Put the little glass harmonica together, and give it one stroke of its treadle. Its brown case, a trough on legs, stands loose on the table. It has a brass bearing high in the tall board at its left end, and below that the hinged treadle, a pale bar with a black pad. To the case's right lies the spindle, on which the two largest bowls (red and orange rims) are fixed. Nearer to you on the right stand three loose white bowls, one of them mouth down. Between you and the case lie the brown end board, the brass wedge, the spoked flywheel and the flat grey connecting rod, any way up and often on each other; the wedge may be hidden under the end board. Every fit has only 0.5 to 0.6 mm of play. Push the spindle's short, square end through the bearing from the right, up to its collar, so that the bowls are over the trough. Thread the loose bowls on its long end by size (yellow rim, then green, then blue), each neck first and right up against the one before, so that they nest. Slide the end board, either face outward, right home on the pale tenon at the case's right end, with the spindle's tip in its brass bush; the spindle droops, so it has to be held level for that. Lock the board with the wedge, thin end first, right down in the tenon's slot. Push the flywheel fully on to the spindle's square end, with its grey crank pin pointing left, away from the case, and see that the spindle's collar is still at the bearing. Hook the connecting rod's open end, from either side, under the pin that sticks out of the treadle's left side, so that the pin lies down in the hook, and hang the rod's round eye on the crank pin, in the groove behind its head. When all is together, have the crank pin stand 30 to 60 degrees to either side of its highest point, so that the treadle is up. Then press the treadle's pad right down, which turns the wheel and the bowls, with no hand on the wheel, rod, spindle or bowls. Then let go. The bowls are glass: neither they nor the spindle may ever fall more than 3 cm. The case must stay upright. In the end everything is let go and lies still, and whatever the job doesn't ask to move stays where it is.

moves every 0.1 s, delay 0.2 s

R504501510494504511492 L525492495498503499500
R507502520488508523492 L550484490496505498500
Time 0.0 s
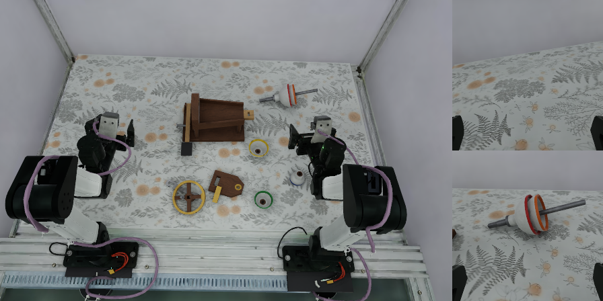C560 R564709396485520597599501515091 L416706397506514599599513492092

R511501530483512533487 L571475485495507497500
R513497536481514539492 L574470484495506496500
R515503534478516542487 L566475487492502496500
R516511531475516543491 L562482489489500497500
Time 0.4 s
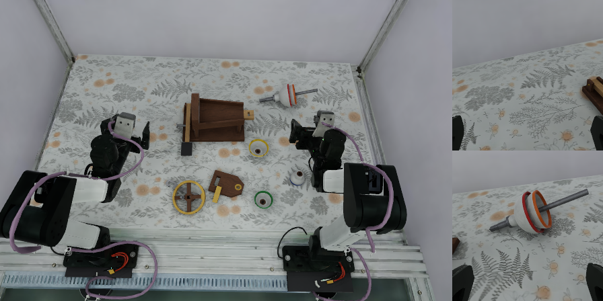C560 R565707402486527595597524508076 L437699392520514597597511479092

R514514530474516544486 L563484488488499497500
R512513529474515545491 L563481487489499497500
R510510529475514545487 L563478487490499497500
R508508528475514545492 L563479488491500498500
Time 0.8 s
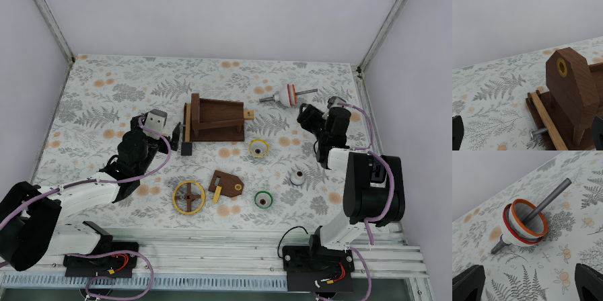C560 R570709412488542590581557484060 L462691387529521593595507469092

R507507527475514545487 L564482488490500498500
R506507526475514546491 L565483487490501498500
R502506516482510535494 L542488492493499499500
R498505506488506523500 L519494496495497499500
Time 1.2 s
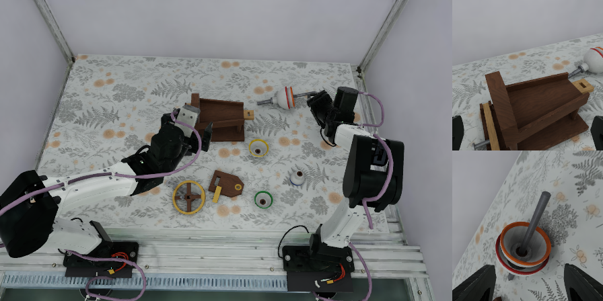C560 R574710423482554582549577460044 L485683382536527589593501463092

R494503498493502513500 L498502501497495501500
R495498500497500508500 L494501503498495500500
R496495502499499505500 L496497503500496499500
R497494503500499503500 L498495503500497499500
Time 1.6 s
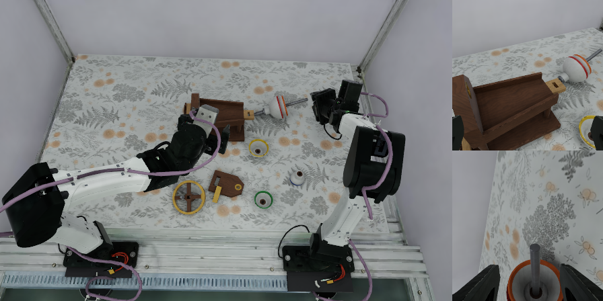C560 R574713423478559578532580449044 L491683380536531588592501462092

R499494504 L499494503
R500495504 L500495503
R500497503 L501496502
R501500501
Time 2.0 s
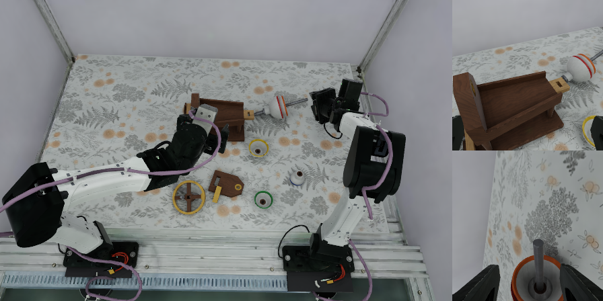C560 R573711424476558578530581449044 L490682380534531589593500464092

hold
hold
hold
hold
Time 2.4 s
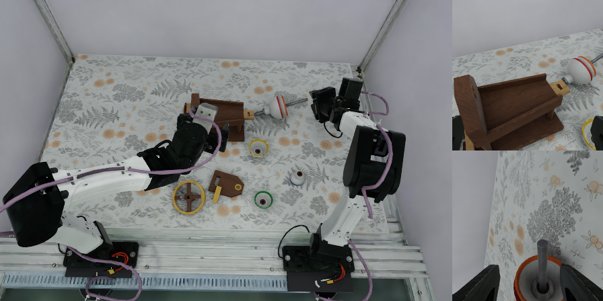C560 R573711424475558577530580449044 L490682380534531589594500465092

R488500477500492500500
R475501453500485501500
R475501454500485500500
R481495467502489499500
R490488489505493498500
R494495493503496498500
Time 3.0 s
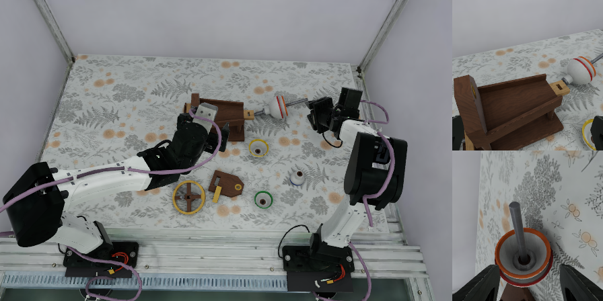C560 R568713414467559573533580450044 L490682380534531589594500465092

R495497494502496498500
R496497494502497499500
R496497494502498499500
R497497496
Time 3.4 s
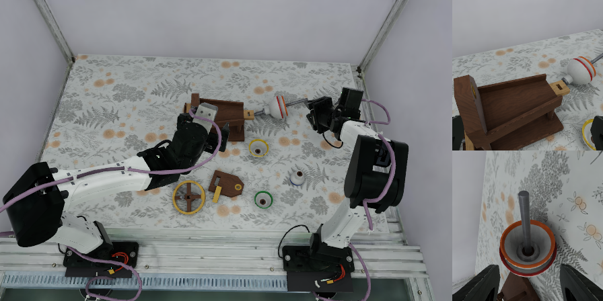C560 R567712414465559573535580452044 L490682380534531589594500465092

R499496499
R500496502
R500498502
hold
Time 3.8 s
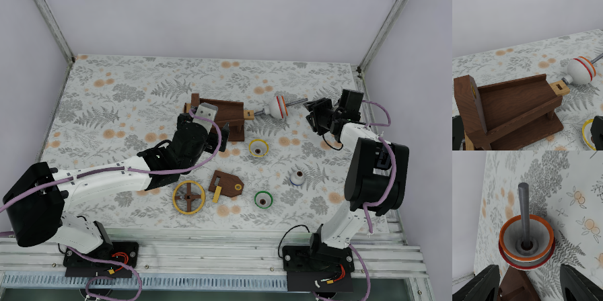C560 R567712412465558573536581453044 L490682380534531589594500465092

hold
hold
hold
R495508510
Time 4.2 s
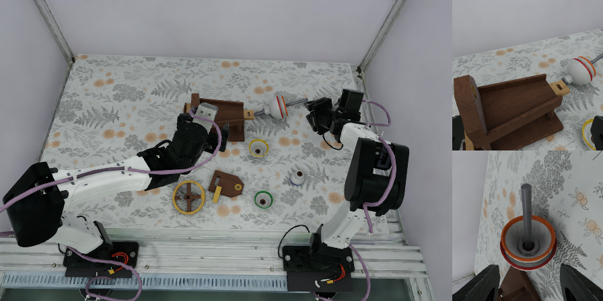C560 R567711412465558574536581453044 L490682380534531589594500465092

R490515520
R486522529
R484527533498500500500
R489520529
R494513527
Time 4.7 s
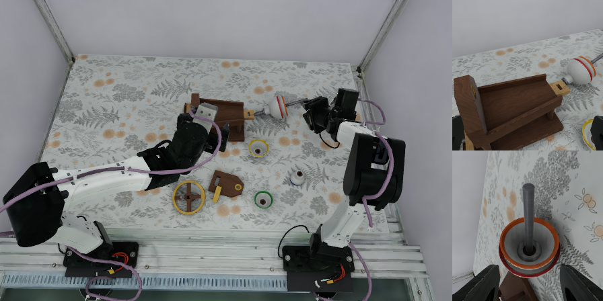C560 R563716417463558573537581454044 L490682380534531589594500465092

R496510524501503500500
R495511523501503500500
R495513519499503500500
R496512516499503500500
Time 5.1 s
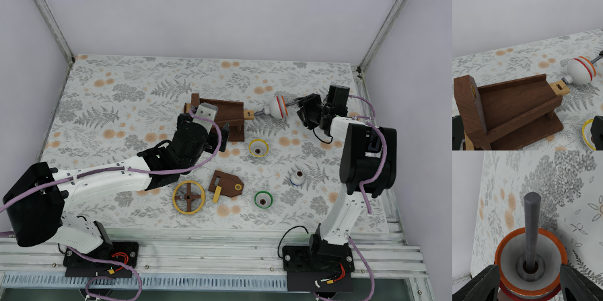C560 R561719423463557573538581456044 L490682380534531589594500465092

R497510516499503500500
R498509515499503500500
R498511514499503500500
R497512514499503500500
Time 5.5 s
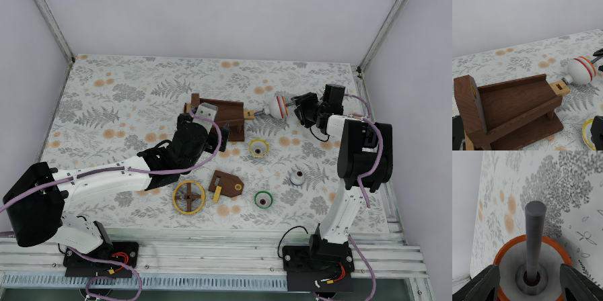C560 R560721425463557573537582456044 L490682380534531589594500465092

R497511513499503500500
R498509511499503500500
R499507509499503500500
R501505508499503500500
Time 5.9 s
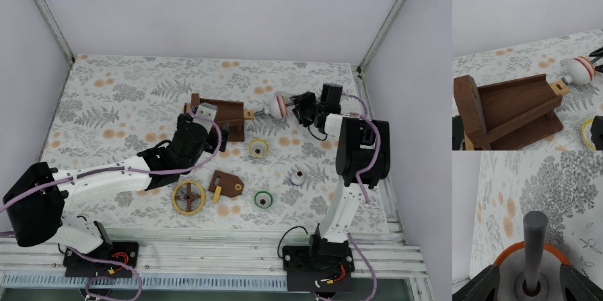C560 R559723427463557573537582456044 L490682380534531589593500464092

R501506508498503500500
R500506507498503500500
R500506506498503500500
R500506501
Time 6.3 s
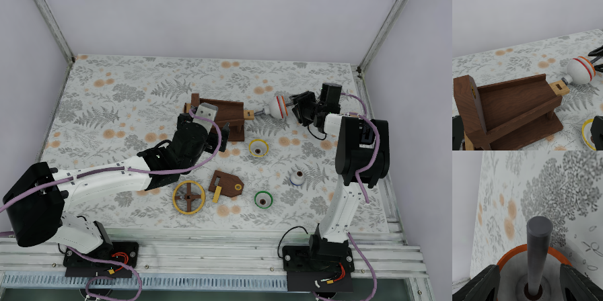C560 R559722429464556574537582456044 L490682380534531589593500464092

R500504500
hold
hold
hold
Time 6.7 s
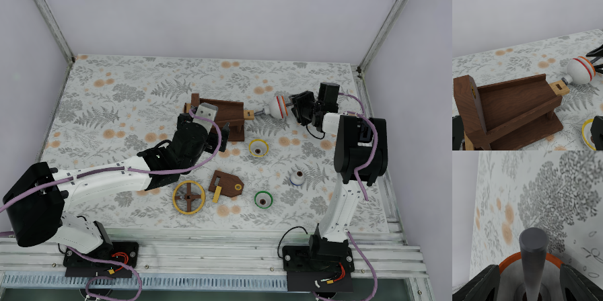C560 R559724429465558574536581454044 L490682380534531589593500464092

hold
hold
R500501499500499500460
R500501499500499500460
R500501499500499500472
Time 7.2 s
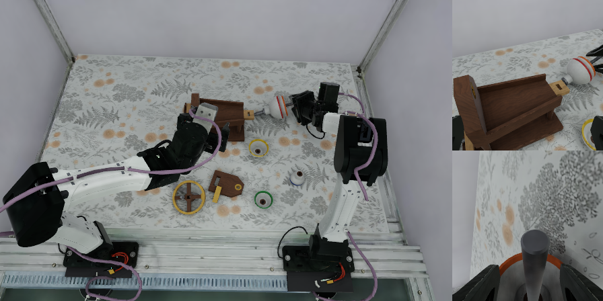C560 R559724429465558574536581454029 L490682380534531589593500464092

R500499500500499500491
R500498500501499500491
R500498500501499499491
R500492500
R500486500
R500474500
R500462500
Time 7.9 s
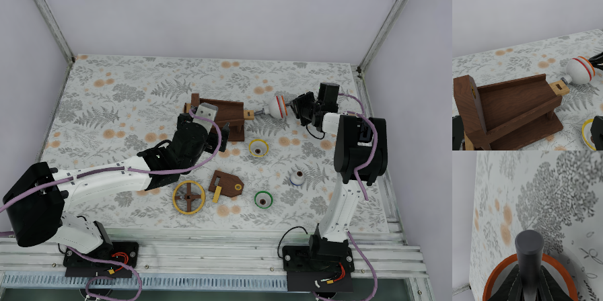C560 R559724429465559573536581453009 L490682380534531589593500464092

R496445500503500501491
R492429500506501502491
R486414499509502504491
R487428500509502504491
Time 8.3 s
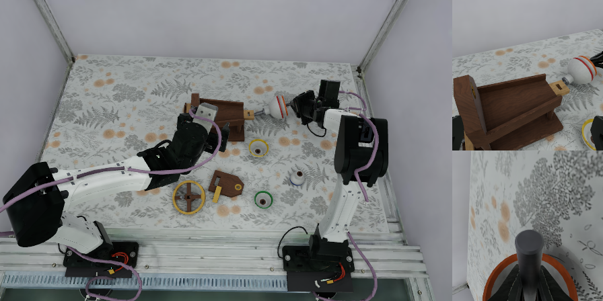C560 R559720428465562570536578449009 L490682380534531589593500464092

R484430497509503506491
R484434493507504508491
R482429490507505509491
R480417487510505510491
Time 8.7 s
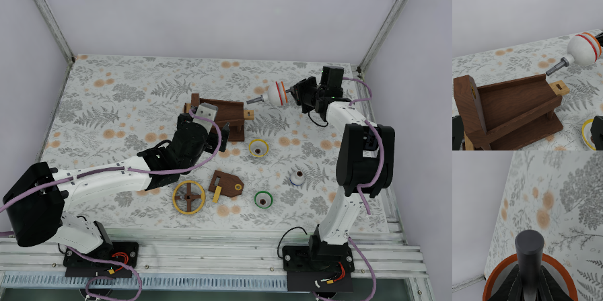C560 R554704428463557574533582454009 L490682380534531589593500464092

R486427492511504508491
R487426489511504508491
R485455488510505511491
R478478483510505513491
